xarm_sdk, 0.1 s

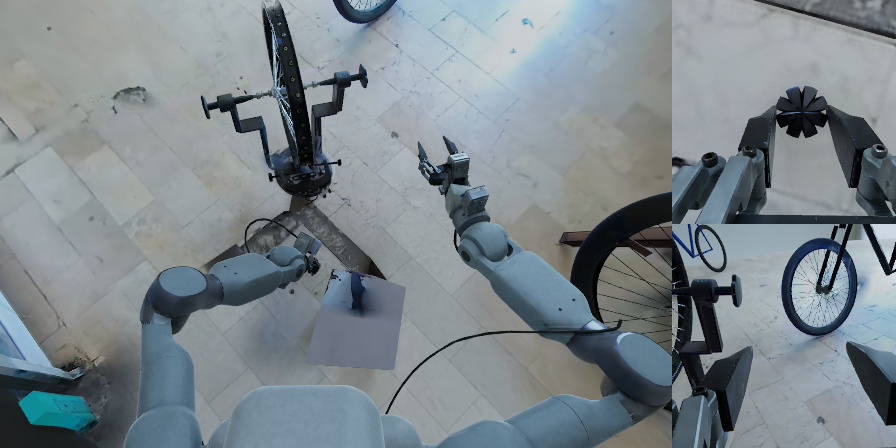R 699 -263 497, 95 25 -17, 25 -97 -2, 63. L 551 40 34, 32 -19 -93, -51 -86 0, 33. Camera 73 -27 1507, 38 0 -92, -1 -100 0
right.set_servo_cartesian([699.4, -263.0, 497.0, -172.8, -80.1, 7.5])
right.set_gripper_position(532)
left.set_servo_cartesian([551.0, 39.8, 34.1, 179.9, -21.9, -30.5])
left.set_gripper_position(280)

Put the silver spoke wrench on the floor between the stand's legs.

right.set_servo_cartesian([699.2, -262.8, 497.0, -172.6, -80.1, 7.4])
right.set_gripper_position(537)
left.set_servo_cartesian([554.6, 39.4, 17.7, 180.0, -22.0, -30.1])
left.set_gripper_position(188)
